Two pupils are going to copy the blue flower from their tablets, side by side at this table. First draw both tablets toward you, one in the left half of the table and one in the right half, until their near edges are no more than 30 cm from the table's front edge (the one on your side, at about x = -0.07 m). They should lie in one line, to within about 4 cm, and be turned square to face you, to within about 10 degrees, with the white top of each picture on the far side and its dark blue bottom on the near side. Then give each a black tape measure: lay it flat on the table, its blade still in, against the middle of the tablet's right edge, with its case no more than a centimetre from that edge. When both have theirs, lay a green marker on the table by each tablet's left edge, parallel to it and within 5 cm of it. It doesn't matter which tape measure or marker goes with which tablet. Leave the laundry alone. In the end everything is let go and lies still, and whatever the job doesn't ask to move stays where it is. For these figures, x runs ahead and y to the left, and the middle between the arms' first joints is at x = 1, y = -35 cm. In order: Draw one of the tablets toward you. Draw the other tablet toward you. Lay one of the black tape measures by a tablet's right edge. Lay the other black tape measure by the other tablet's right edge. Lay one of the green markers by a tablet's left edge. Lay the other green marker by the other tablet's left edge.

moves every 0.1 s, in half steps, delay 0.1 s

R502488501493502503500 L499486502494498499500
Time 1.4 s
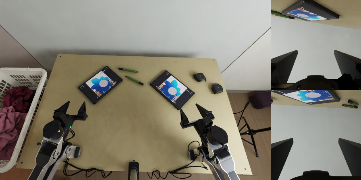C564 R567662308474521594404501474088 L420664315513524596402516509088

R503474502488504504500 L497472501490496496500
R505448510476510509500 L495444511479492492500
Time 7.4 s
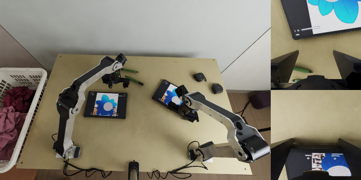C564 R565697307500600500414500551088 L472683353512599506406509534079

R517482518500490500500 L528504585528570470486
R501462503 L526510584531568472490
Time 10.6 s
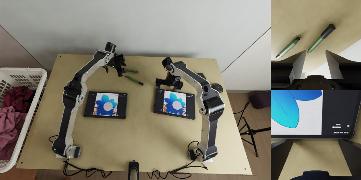C564 R548696346500600502401500512088 L484688384557579523476490596047

R482500445496480500500
R491482473497490501500
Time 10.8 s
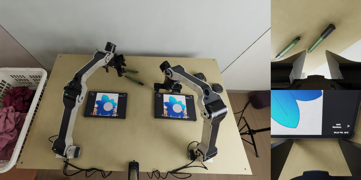C564 R546696341500600502400500505088 L484688384557579523476490596047

R495462492
R530440509497514501500
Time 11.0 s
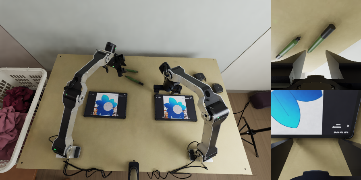C564 R547693340501600500400501504088 L484688384557579523476490596047

R559424522499528502500
R602440525502548501500
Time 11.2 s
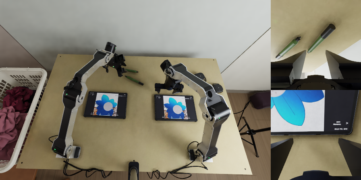C564 R551688341501600499401501512088 L484688384557579523476490596047

R623464522502560501500
R636482511499564502500
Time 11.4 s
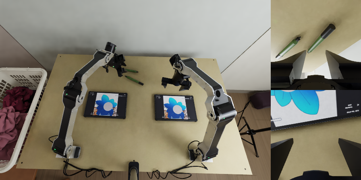C564 R563683345501600502405500532088 L484688384557579523476490596047

R640490506497564501500
R638492505497564501500
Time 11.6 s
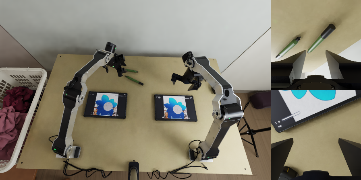C564 R577682346501600501415501552088 L484688384557579523476490596047

R636492508499564502500
R636492511499564502500
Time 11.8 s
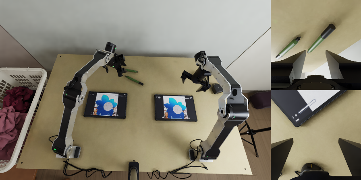C564 R590681347501600501429501570088 L484688384557579523476490596047

R636496511499564502500
R629496511499560502500
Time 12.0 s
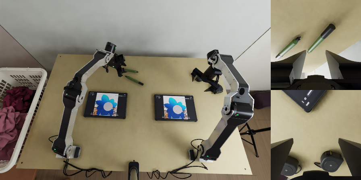C564 R607680348501600500451500587088 L484688384557579523476490596047

R622496512499558502500
R593498510499544502500
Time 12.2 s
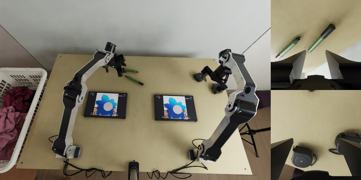C564 R616679349501600500465500594088 L484688384557579523476490596047

R565502509499530502500
R527504505499514502500
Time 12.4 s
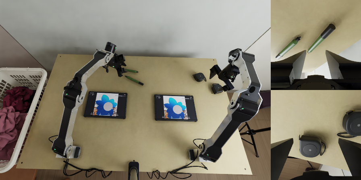C564 R624679349502600500476500597088 L484688384557579523476490596047

R506504501
R496502500
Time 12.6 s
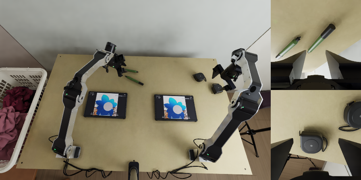C564 R625679350502600500477500597088 L484688384557579523476490596047

R496500500
hold
R496500500
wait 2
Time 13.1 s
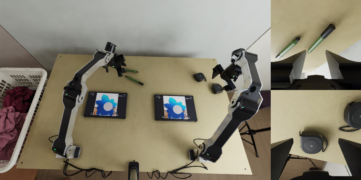C564 R625679350501600500477500597088 L484688384557579523476490596047

hold
hold
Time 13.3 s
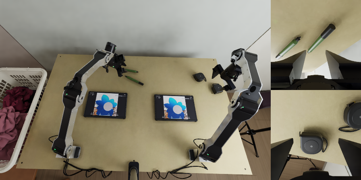C564 R625679350501600500477500597088 L484688384557579523476490596047

hold
R515506498
R528510496
R548528494
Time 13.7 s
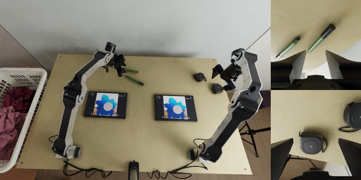C564 R626680349501600499477501597088 L484688384557579523476490596047

R561542493
R544558494500500500494
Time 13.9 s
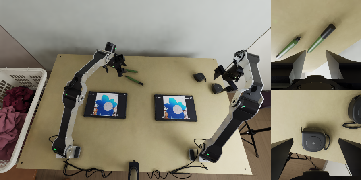C564 R632683349501600500477500597088 L484688384557579523476490596047

R518568497499500502494
R502560497497498501491
